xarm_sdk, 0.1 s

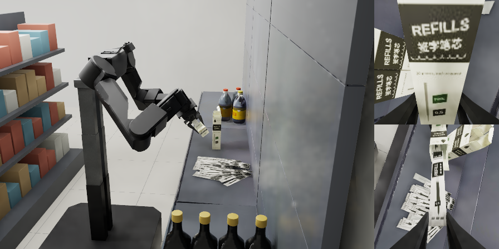R 410 -66 246, 37 50 -78, 80 26 55, 24. L 435 195 94, 65 -33 -68, -76 -28 -59, 46. Camera 558 -1766 840, -10 93 -34, 99 10 0
right.set_servo_cartesian([410.0, -65.9, 246.2, 145.0, -17.7, 119.9])
right.set_gripper_position(205)
left.set_servo_cartesian([435.0, 195.3, 94.1, -139.4, -25.5, -90.3])
left.set_gripper_position(393)

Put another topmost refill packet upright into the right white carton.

right.set_servo_cartesian([410.2, -60.0, 243.0, 145.1, -17.7, 119.7])
right.set_gripper_position(166)
left.set_servo_cartesian([435.1, 195.2, 94.1, -139.3, -25.5, -90.3])
left.set_gripper_position(354)
